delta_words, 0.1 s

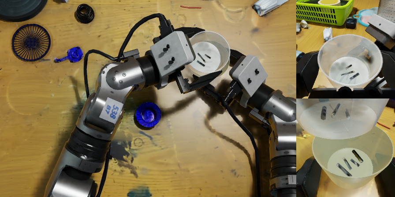R 120 690 166, -74 31 60, 63 1 77, 67. L 103 604 166, 90 27 34, 36 0 -93, 72. Camera 707, 0 99 14, 100 0 0

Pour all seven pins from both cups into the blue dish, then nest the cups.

R left 2 up 9 near 1 tipaway 1 ccw 1 tipright 1 close 2 L left 55 down 1 near 10 ccw 4 close 2
